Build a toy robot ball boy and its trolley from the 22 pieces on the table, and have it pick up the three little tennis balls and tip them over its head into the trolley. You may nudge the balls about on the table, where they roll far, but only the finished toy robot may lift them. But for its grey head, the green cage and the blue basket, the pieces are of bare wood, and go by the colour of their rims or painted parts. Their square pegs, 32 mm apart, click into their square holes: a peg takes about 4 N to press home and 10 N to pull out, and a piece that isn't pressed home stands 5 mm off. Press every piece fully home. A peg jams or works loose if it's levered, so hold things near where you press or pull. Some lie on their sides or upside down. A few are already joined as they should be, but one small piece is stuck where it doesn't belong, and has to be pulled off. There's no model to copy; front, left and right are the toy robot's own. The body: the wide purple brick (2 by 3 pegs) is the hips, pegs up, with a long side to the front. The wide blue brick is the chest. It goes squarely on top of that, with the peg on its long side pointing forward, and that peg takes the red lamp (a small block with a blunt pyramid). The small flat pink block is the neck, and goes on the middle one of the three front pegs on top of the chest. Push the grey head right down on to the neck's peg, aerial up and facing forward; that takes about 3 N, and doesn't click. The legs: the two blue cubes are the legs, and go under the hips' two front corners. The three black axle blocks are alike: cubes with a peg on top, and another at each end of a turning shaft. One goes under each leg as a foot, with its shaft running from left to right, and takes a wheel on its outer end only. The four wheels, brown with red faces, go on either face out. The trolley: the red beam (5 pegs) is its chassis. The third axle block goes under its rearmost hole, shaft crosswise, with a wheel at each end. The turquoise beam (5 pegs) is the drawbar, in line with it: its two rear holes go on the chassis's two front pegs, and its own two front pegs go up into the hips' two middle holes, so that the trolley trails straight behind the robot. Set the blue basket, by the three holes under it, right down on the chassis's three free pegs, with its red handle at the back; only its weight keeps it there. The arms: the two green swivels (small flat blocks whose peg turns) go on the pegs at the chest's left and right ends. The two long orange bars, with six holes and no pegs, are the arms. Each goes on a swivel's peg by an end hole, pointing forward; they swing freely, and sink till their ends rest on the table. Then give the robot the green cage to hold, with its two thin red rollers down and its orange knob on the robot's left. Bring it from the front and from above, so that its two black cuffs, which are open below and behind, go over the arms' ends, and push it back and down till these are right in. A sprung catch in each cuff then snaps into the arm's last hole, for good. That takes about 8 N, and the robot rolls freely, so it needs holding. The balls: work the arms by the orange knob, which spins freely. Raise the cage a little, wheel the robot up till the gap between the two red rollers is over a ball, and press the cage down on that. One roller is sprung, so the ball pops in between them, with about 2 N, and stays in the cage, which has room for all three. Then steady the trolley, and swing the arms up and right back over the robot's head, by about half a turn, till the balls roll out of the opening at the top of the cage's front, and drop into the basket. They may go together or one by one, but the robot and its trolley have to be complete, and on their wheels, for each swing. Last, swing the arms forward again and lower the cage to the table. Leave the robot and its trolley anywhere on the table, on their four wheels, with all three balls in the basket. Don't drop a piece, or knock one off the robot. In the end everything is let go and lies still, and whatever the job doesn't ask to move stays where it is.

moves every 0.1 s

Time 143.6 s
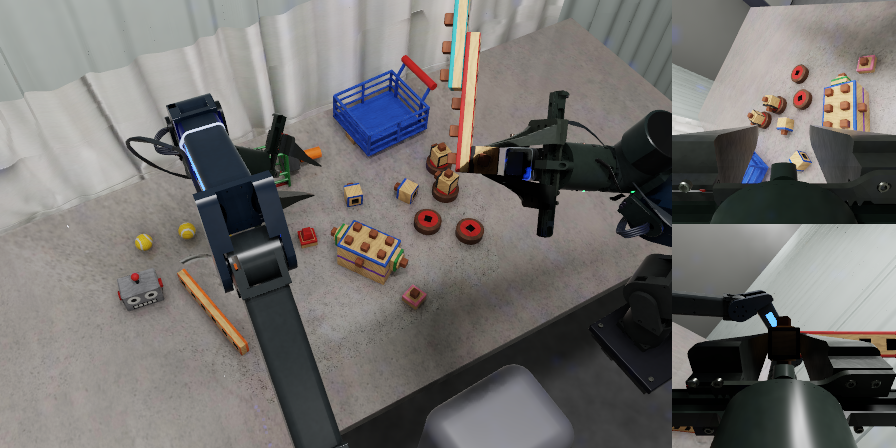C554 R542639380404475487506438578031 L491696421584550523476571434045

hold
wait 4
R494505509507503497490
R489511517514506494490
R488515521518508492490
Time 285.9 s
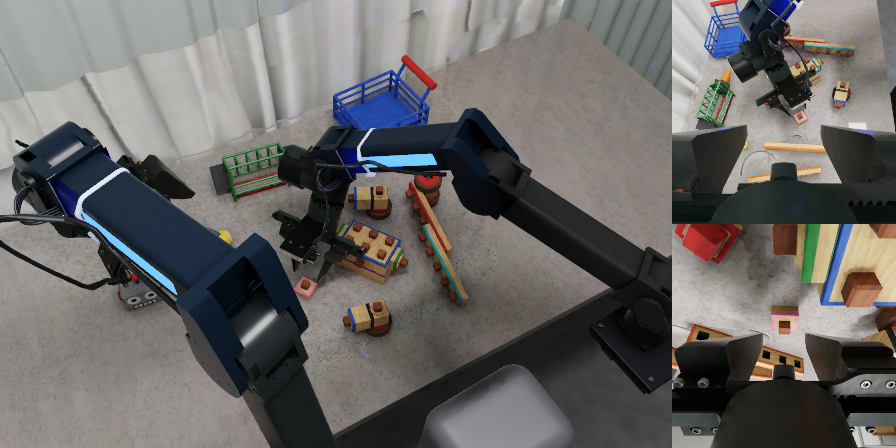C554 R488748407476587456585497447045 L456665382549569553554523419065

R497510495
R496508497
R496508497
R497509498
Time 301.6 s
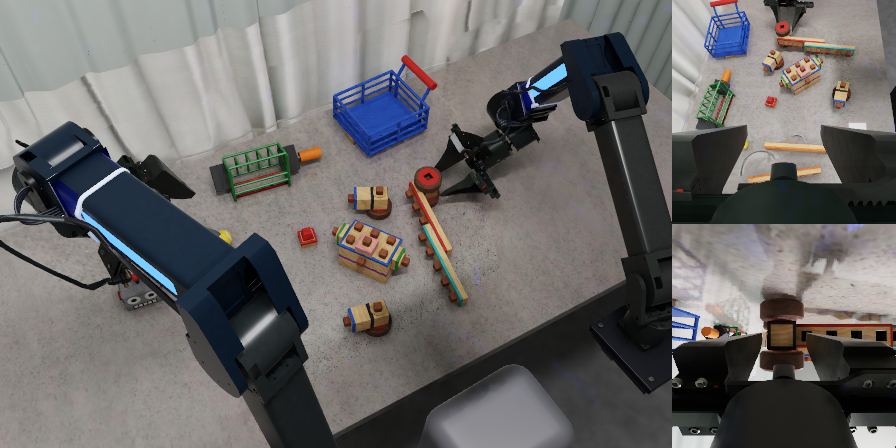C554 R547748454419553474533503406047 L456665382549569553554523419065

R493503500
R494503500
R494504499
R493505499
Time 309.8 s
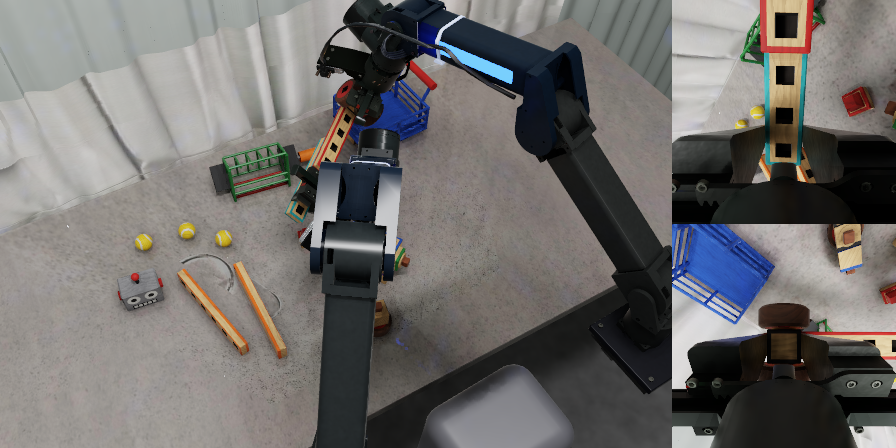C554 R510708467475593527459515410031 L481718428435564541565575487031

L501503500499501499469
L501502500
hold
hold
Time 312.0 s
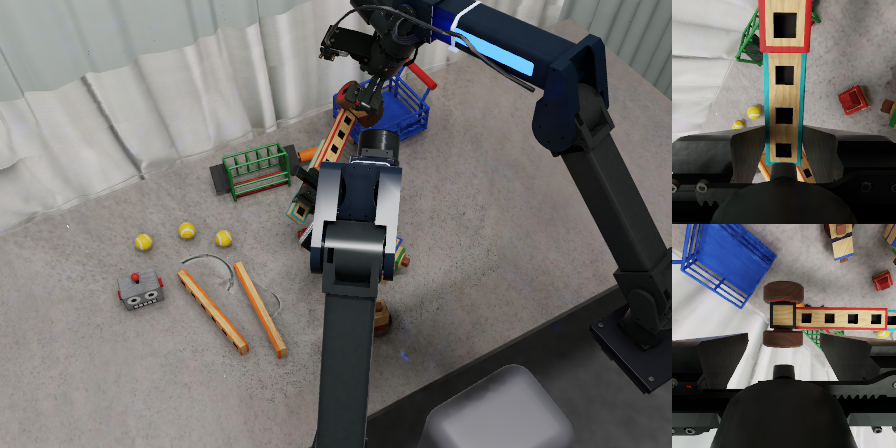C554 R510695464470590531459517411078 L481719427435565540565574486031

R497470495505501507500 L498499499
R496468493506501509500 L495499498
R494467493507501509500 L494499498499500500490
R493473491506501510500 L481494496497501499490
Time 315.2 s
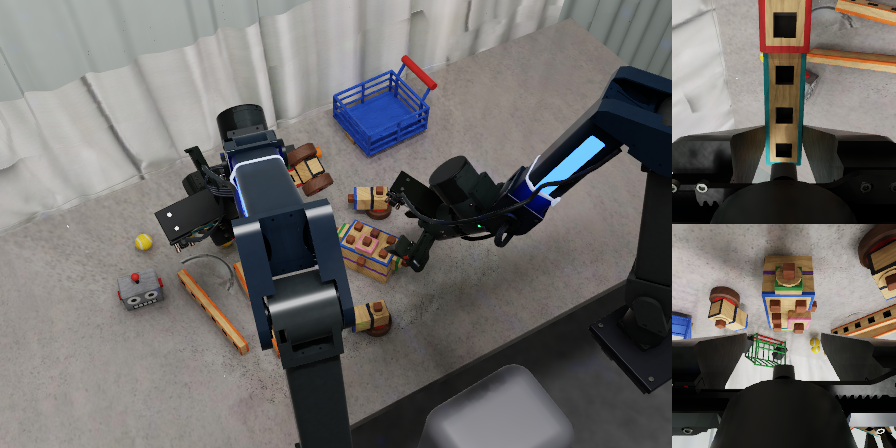C554 R524730412440573533449497414079 L446696402443579523544553427031

R505513494 L502500502
R503509495 L501499502
R501504498
R500504500
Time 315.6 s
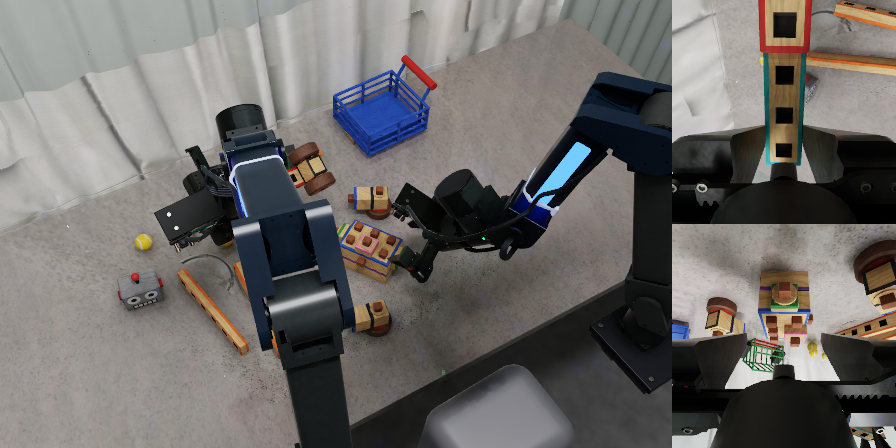C554 R525734410439572532450497413079 L446696402445580524544552427031

R500506500
R500508500
R500507500500501501500
R499506501
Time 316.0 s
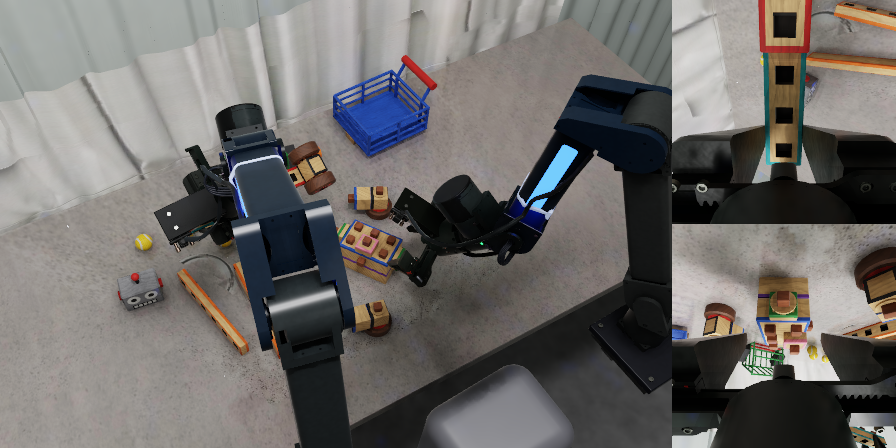C554 R525737410439572532450496413079 L446696402445580524544553427031

R499506501
R500504500
hold
hold
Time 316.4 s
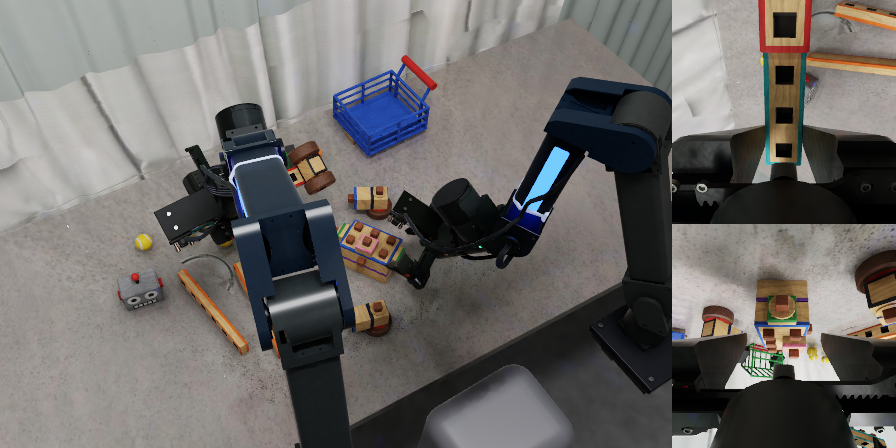C554 R525738410438572532450496413079 L446696402445580524544553427031

hold
hold
hold
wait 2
R496504504
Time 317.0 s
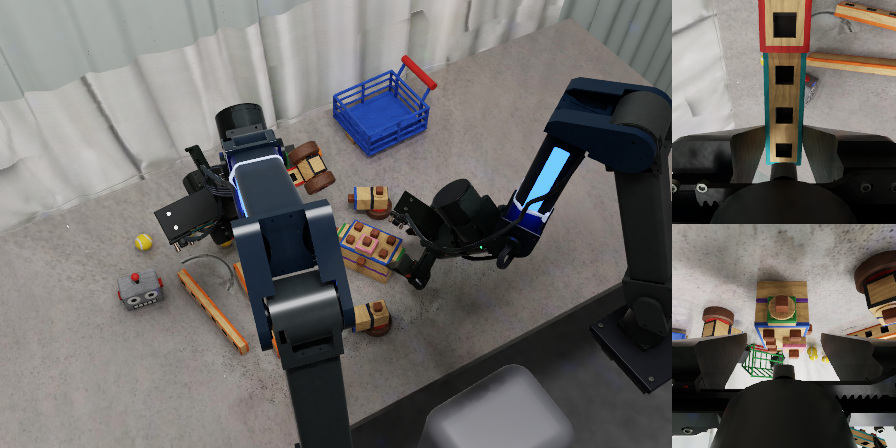C554 R525738410438571532450496414079 L446696402445580524544553427031

R492509507
R490513508
R489513508
R488512507
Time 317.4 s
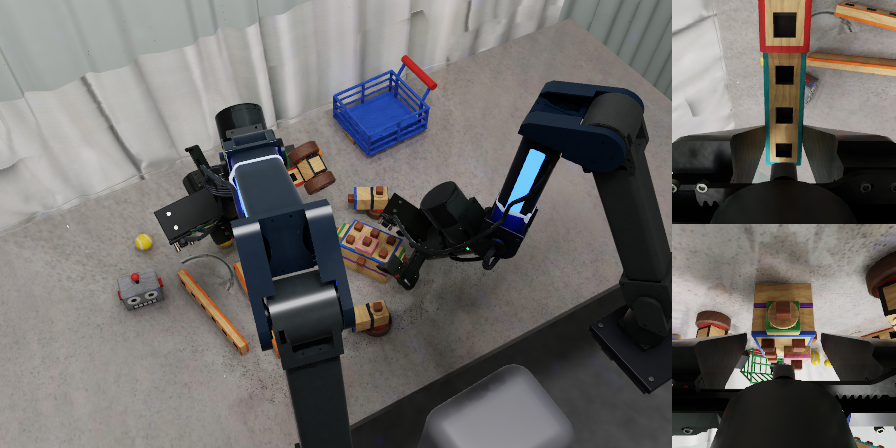C554 R521743412438572533450496414079 L446696402445580524544553427031

R490511507
R494508504
R495507503
R494506504
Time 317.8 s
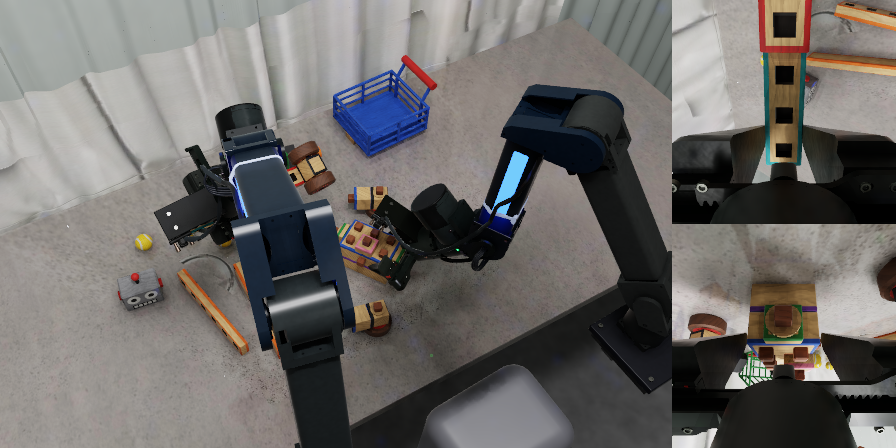C554 R518746414438571533450496414079 L446696402445580524544553427031

R495507503
R496506503
R497505502
R497505502
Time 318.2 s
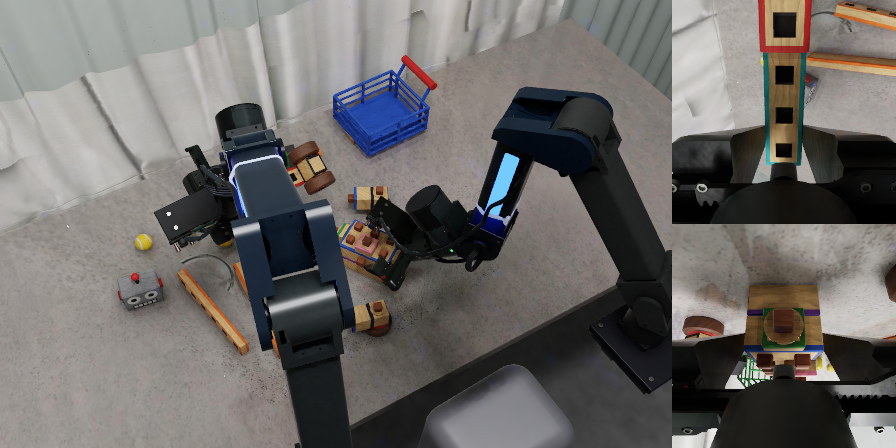C554 R516748415438571533450496414079 L446696402445580524544553427031

R496505502
R497504502
R498502501
hold
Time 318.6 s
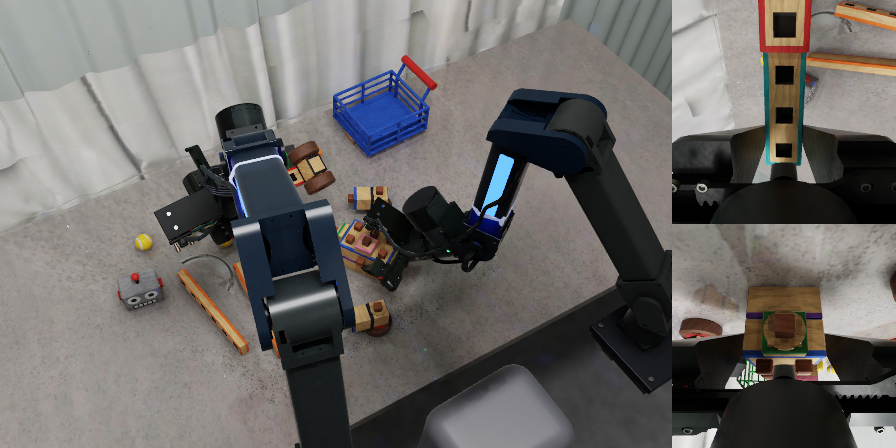C554 R515749415438571533450496414079 L446696402445580524544553427031

R500501500500500501460
R500501500500500501460
R500500501500500500460
R500501501500500500460
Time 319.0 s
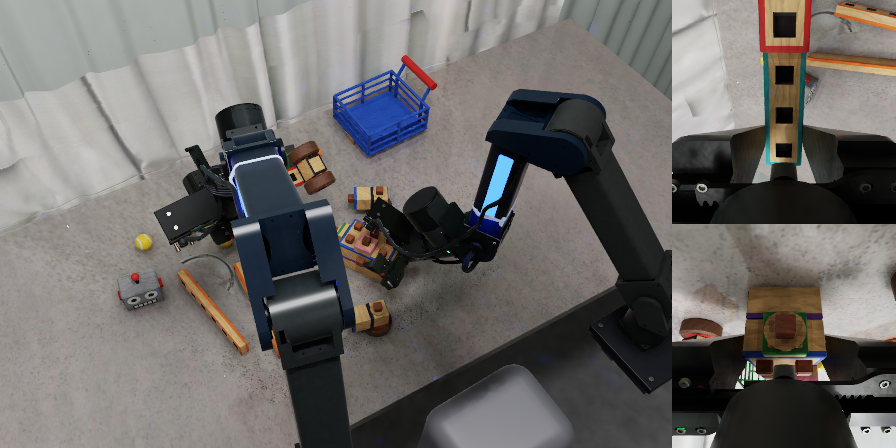C554 R515749415438571533449496414063 L446696402445580524544553427031

R500501500500500500460
R501500500500500500460
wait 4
R500489500 L494484499501506499490
R500478500498500500490 L489468498503512497490
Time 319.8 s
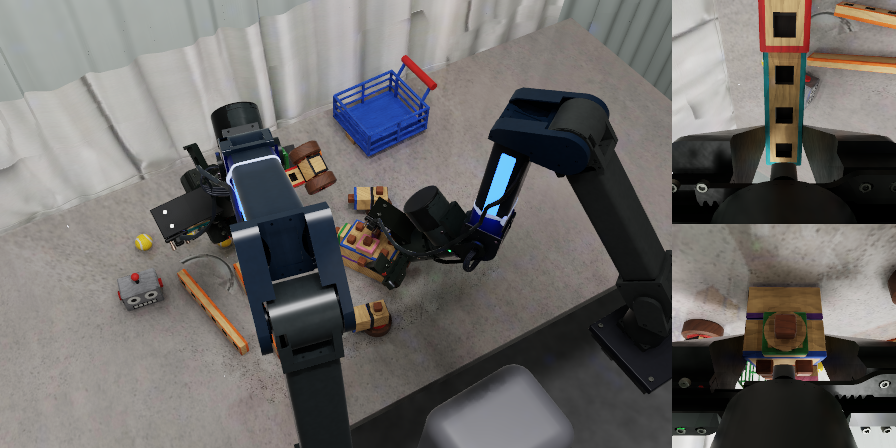C554 R516748415439573532449496414063 L445692402447580527542553426031

R498473501495498502490 L488459500505516498490
R495472501492497505490 L491461501505519499490
R496479498487495506490 L501476505504520500490
R496482495484494506490 L507485508505520501490
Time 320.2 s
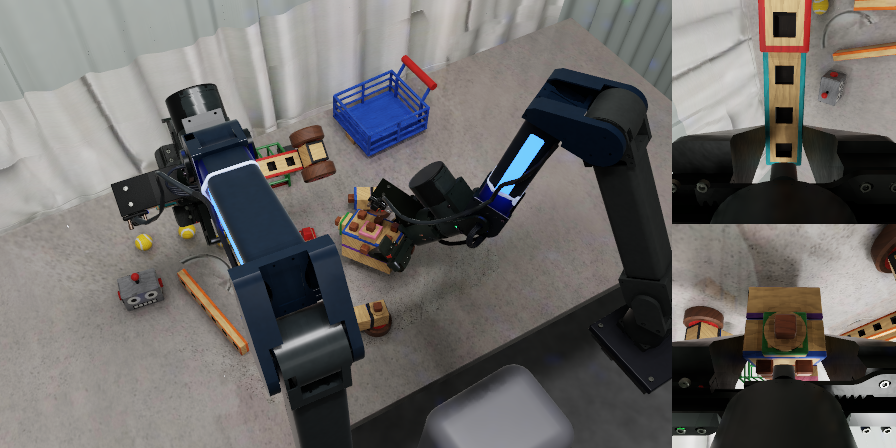C554 R517740415436574521452483414063 L442678402455578544526558423031

R497482494482494508490 L515497514506520501490
R497480494481494509490 L518503517507519502490
R497477494481494510490 L521505519507519503490
R498474494481494510490 L524503519508519503490
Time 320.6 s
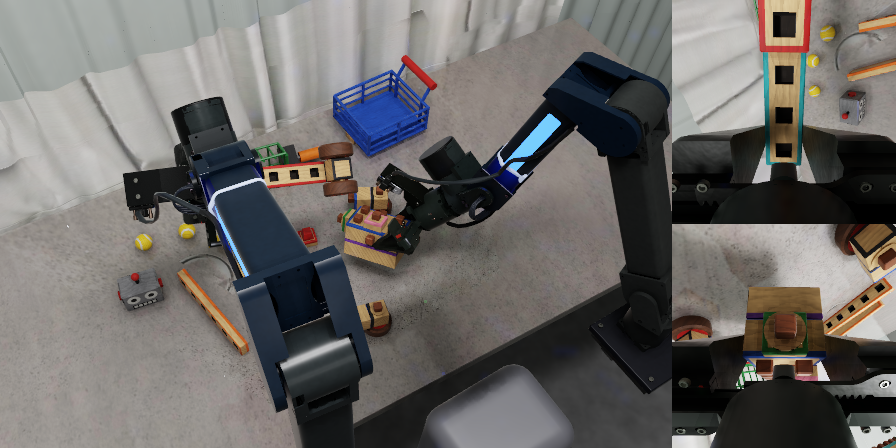C554 R518734414430571501458459419063 L449680406465573558507564423031

R499472494482494510490 L524502518509519504490
R500471495482494509490 L525501517509519504490
R500470498482495507490 L525500515509518505490
R500470500483496505490 L526499513509518505490
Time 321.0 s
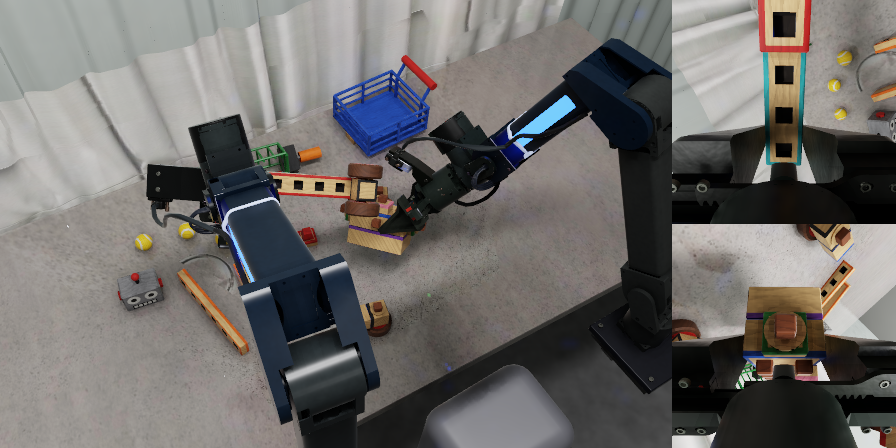C554 R520726415426565483463440429063 L458681410476566571487570430031

R501470502483497504490 L526498511510518505490
R502469502482497503490 L526498510510518505490
R503467501482498502490 L527497509510518506490
R503466500481498502490 L528496507510518506490
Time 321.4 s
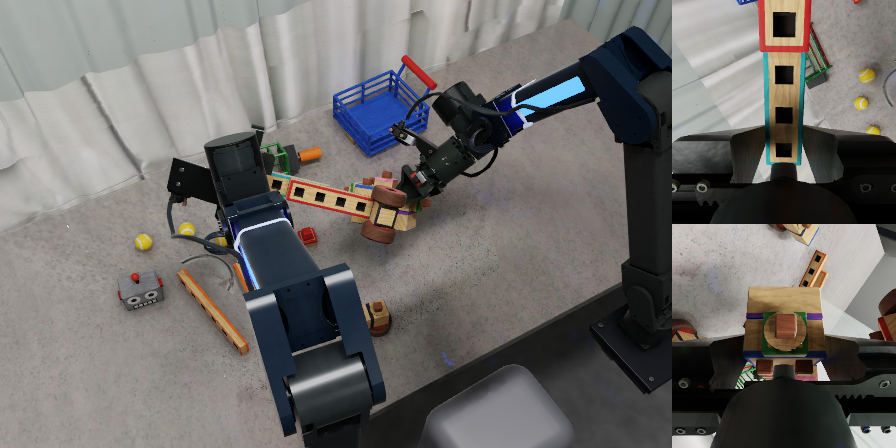C554 R521716419426561471462427443063 L468682411488557581468575442031

R501468497480499502490 L528495505511518507490
R499470497479501502490 L528495503511517507490
R495476494478502500490 L528495501511517507490
R492479494478502498490 L528494500511517507490
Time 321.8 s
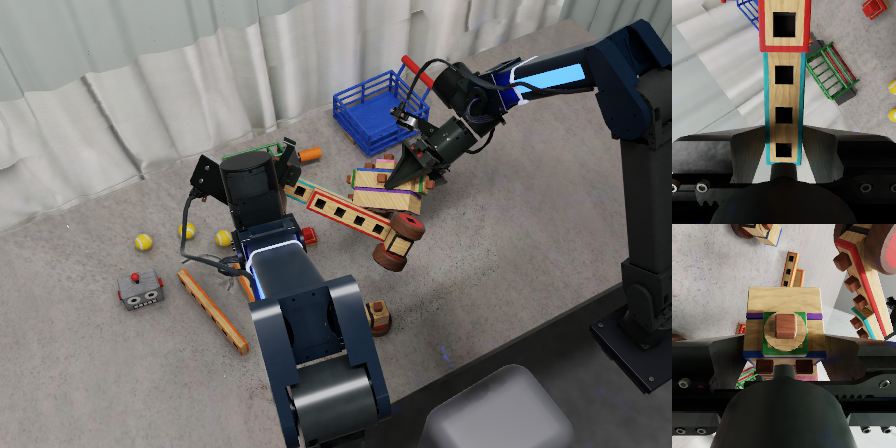C554 R521708420427556461458418463063 L477682410501548588452577458031

R491481493477502498490 L529496499512517508490
R490481492477503498490 L531498499512516508490
R490480492477503497490 L533503498512515508490
R489479493477503497490 L534505498512514508490
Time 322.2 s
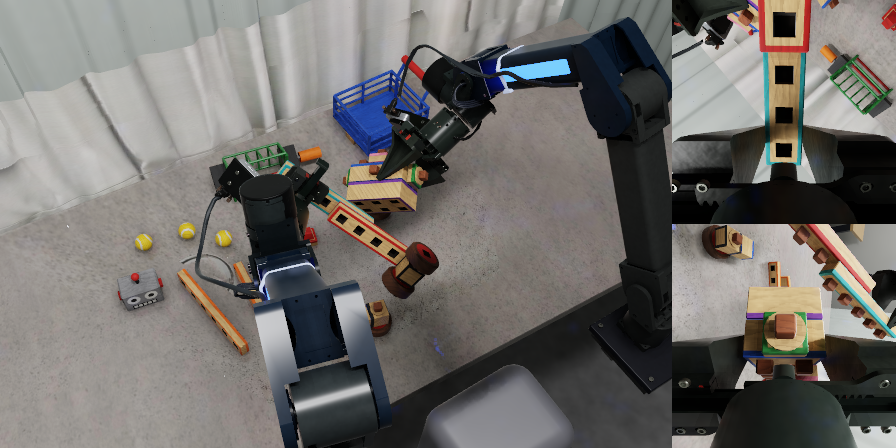C554 R518704421429551452449415486063 L488685408513538592438576478031

R489479493477504497490 L534507496512514508490
R490480492477504497490 L533507495512513508490
R493482493484502499490 L522502497509508506490
R493482494485502499490 L519499497508507504490
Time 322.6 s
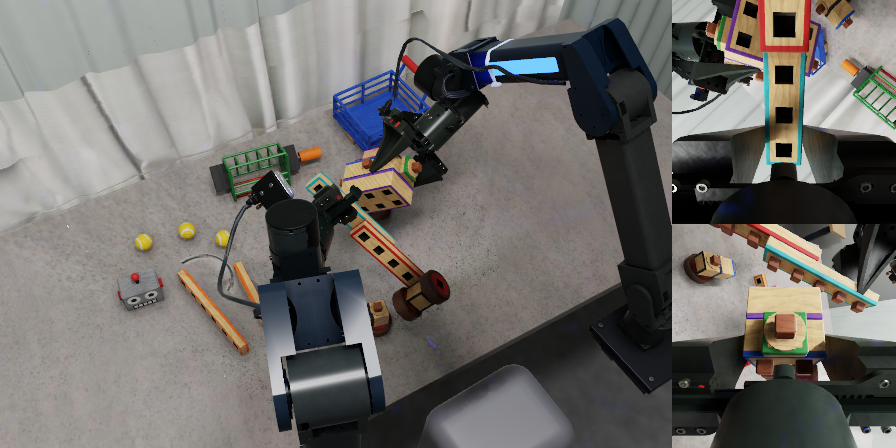C554 R516700421430546446442418505063 L498689406522530593430571494031

R492482495484502499490 L519500496508506504490
R492482494484502499490 L520503495506506504490
R493481494483503498490 L517501499506505503490
R492481494483503498490 L512500502505503502490
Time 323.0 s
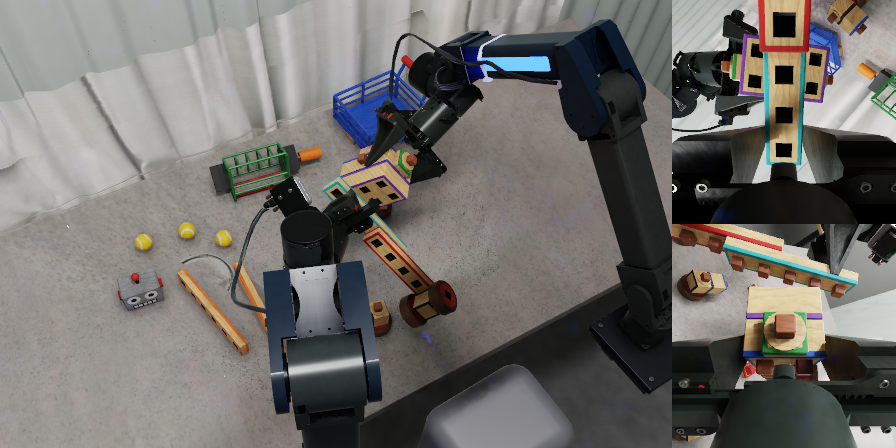C554 R514697421431543442438424518063 L504690405527525593427569503031

R492482495484503499490 L510500502504502502490
R494484494488502500490 L507500501503502501490
R495484495489502500490 L506500503
R494483496488502500490 L506500504
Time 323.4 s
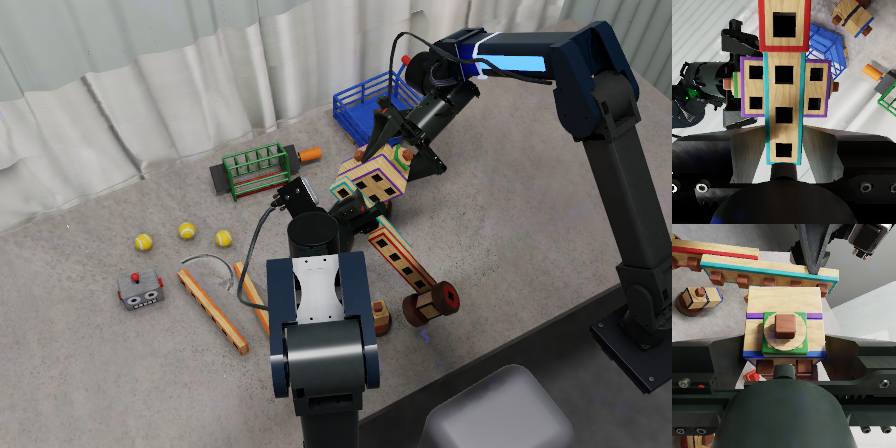C554 R513695421431540439435430528063 L506691406528524593427568505031

R493483496486502500490 L506498506
R493483495486502499490 L506498507
R494484495489502501490 L505498504
R496486495492501502490 L503498501
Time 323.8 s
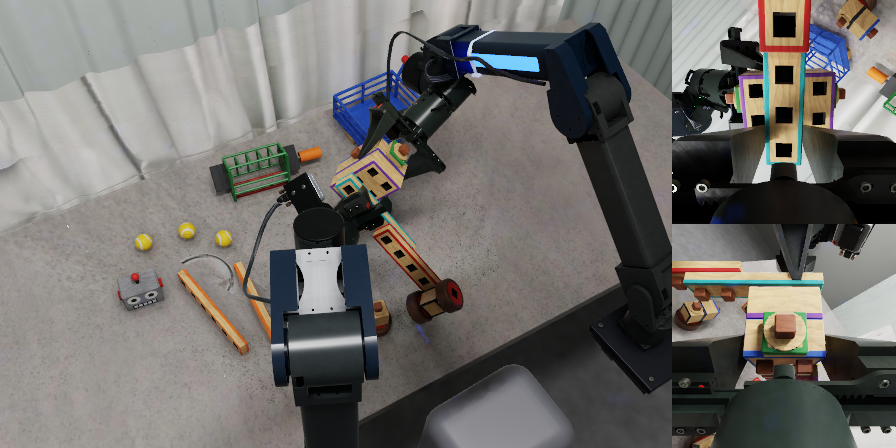C554 R511693422431537437433435536063 L508692408529524593426568506031

R496488496495501503490 L501497500
R497489496495500503490 L501497500
R496488497496500504490 L501497500
R496488496496500504490 L501498500
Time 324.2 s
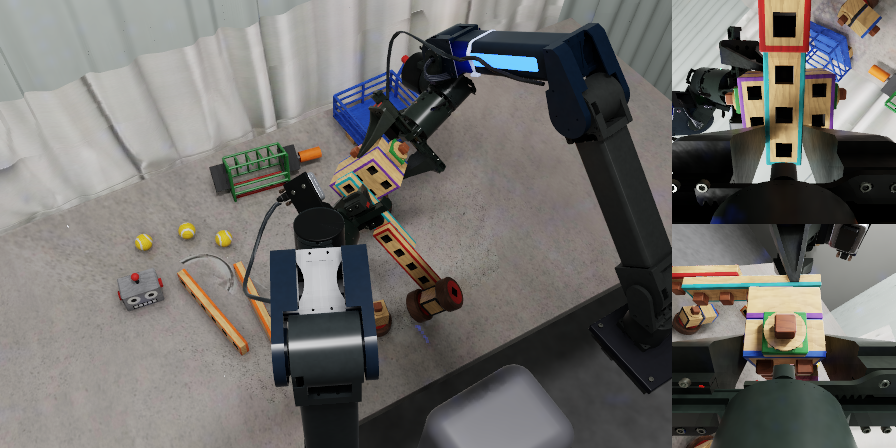C554 R511692421431534436433436537063 L508691408529523593426567506031

R497491497497500503490
R499495498
R500497500
hold
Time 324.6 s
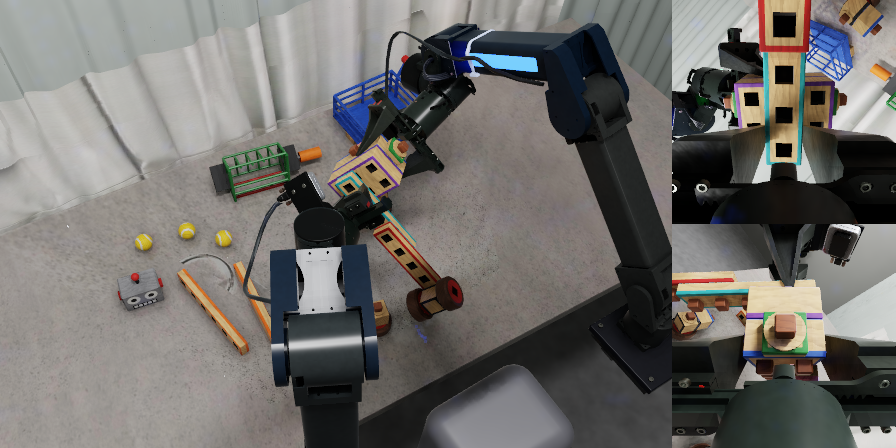C554 R511691421430532436434435539063 L508691408529523593426567507031

hold
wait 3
L500502500499500499490
L499504500498501497490
L501503501
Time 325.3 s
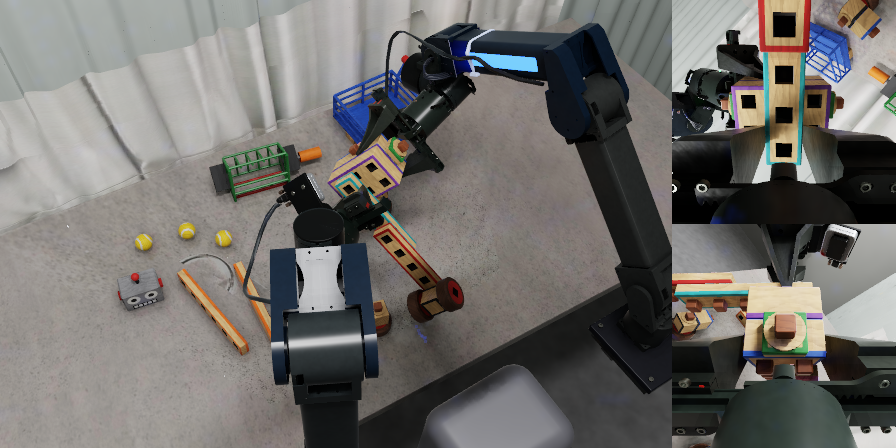C554 R511691421430532436435435539063 L508692408529524593427568506031

L502501502500500499490
L502499502
L501499502
hold
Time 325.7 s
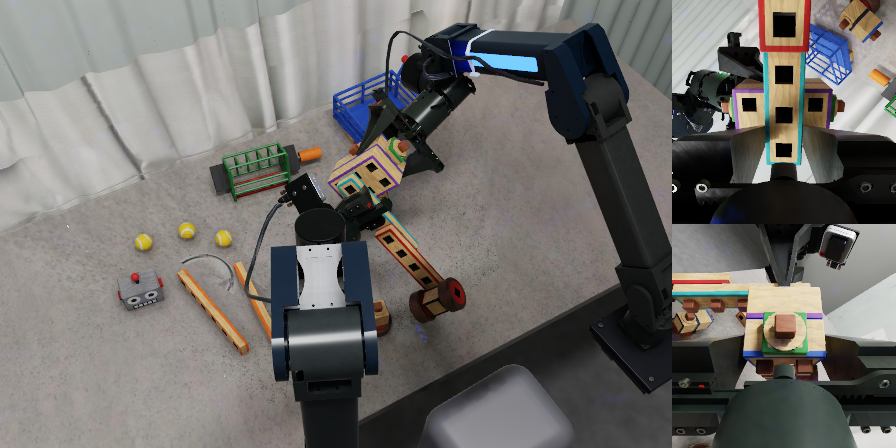C554 R511691421430532436435435539063 L509692408530523592428569506031

hold
hold
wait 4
L501501501
L502502501
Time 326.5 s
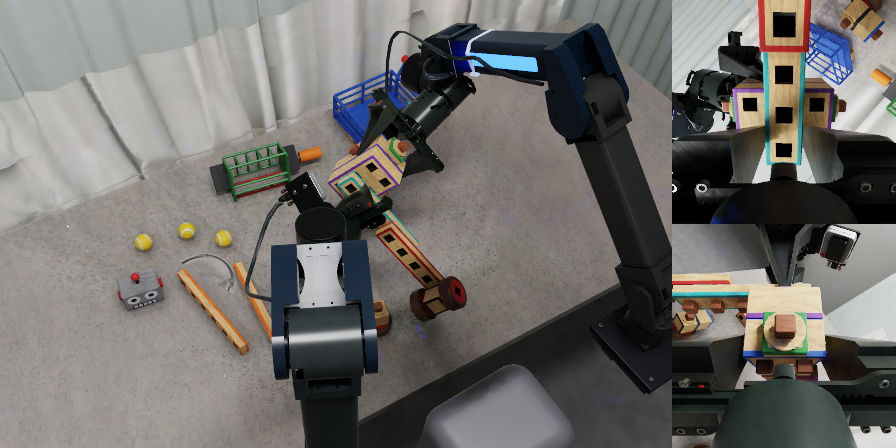C554 R511691421430532436435435539063 L509692409530523592428569506031

L501502502
L501501502
L501500502
L501500502
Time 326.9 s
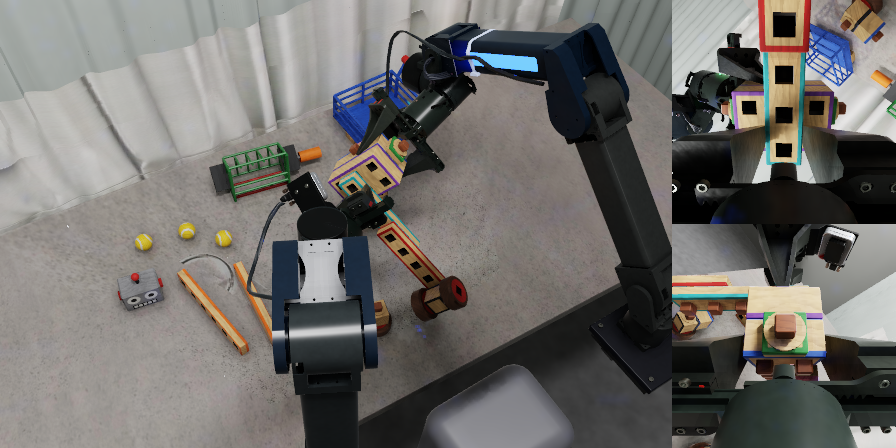C554 R511691421430532436435435539063 L510692409530523592428569506031

L500500502
R499500498 L500500502
hold
hold
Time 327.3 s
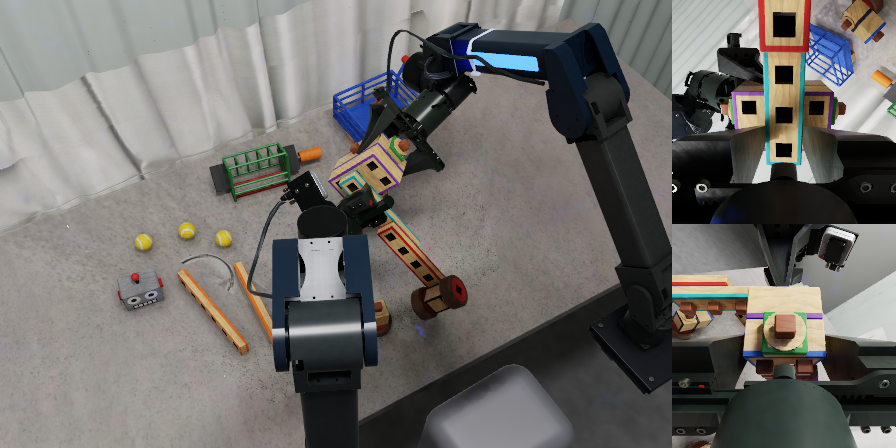C554 R511691422430532436435435539063 L510693410530523592428569506031

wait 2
R500499500 L501500502
R500499500 L501501502
R499499499 L501501503501501499490
R498498497 L501501503502502499490
